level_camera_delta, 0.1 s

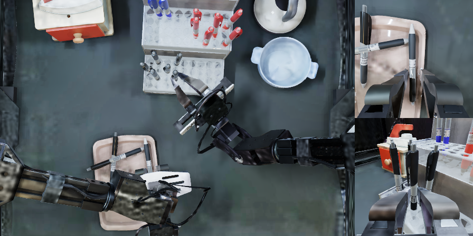R 7 751 102, -66 13 74, 74 -1 67, 9. L -54 826 -106, -14 98 14, 98 12 15, 16. Camera 852, 1 100 2, 100 -1 0

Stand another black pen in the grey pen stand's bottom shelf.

R500500500500500500515 L496511504501499503499
